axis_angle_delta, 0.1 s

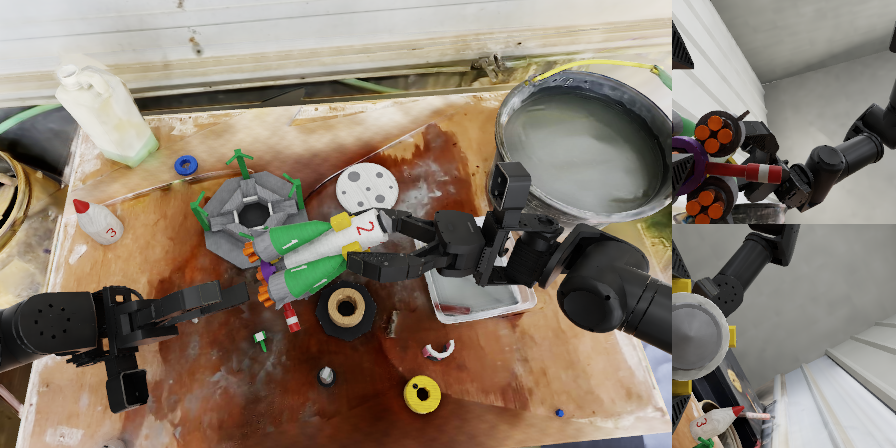R 391 -38 216, 7 100 4, 88 -4 -48, 74. L 340 124 190, 12 -91 40, 24 -37 -90, 59. Camera 155 -5 761, 44 -3 -90, -7 -100 0

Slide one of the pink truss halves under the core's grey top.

right position: 1.8 1.4 2.0; rotation: -0.80 -0.50 0.32 6.5; gripper: 3.2
left position: -0.5 2.5 1.5; rotation: 0.09 -0.72 0.69 0.8; gripper: 5.9
